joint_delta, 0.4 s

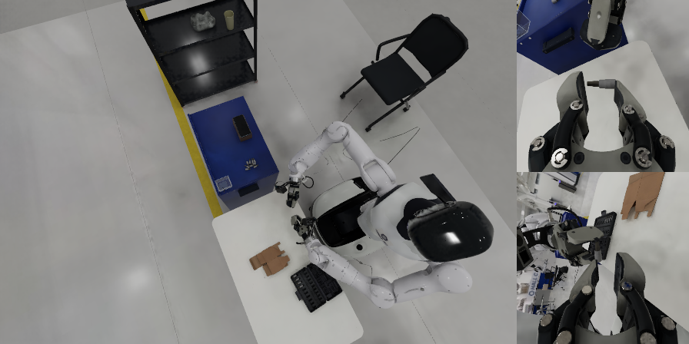R joints -104 -4 73 -93 36 -48 16, 362 -335 202, 58 77 -26, 25 -47 -85, 19. L joints 20 -90 -4 -61 71 -28 8, 377 -265 194, -4 -93 -37, -88 21 -42, 31. Camera 641 -246 1531, -15 -27 -95, -88 48 0

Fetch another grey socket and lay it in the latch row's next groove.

R457713378459666475371494 L490598485390452483382490
